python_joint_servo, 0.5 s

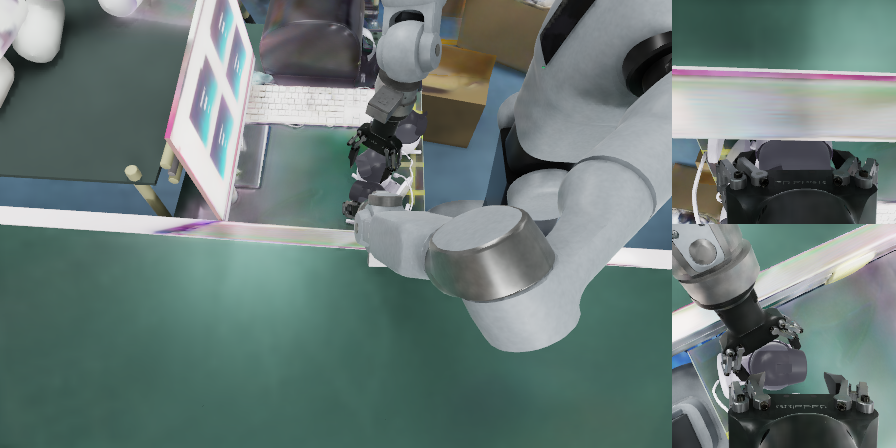R joints -133 -87 80 109 134 -30 27, 371 72 162, 19 18 -97, 88 -47 9, 71. L joints -30 -44 122 -106 120 3 -11, 355 86 50, 5 -59 -80, 100 5 2, 86. Camera 399 600 947, 3 -46 -89, -100 -7 0
right.servo_j([-2.321, -1.510, 1.394, 1.906, 2.341, -0.521, 0.477])
right.gripper.move(0.071)
left.servo_j([-0.529, -0.762, 2.123, -1.849, 2.102, 0.057, -0.184])
left.gripper.move(0.086)

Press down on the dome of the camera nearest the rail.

right.servo_j([-2.381, -1.505, 1.414, 1.879, 2.313, -0.539, 0.510])
right.gripper.move(0.070)
left.gripper.move(0.070)
